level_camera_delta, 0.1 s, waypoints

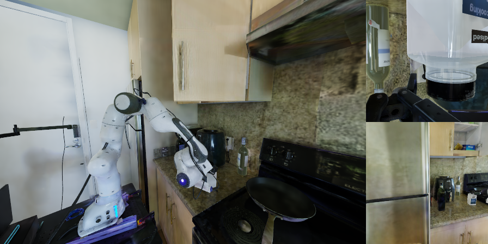R 176 409 765, 52 24 82, -84 -1 54, 87. Camera 563, 0 14 99, 100 1 0

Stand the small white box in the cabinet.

R505505503499503500501
